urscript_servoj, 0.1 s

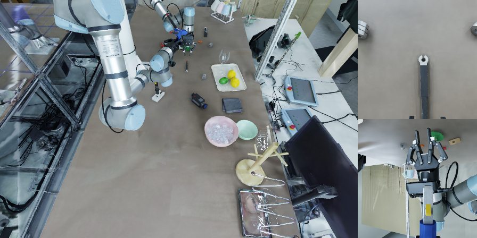R joints 24 -71 102 6 89 -162, 376 -46 333, 34 94 -10, -94 34 4, 20. L joints -36 -117 -97 -113 -121 19, 435 147 93, 0 -28 -96, -100 1 0, 35. Camera 439 -1150 1009, -3 58 -82, 100 6 0
servoj([0.4108, -1.2449, 1.7750, 0.0989, 1.5478, -2.8329]) # right
rq_move(196) # right
servoj([-0.6320, -2.0492, -1.6950, -1.9722, -2.1037, 0.3299]) # left
rq_move(153) # left

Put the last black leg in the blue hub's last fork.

servoj([0.3811, -1.3110, 1.7357, 0.3148, 1.6707, -2.8473]) # right
rq_move(254) # right
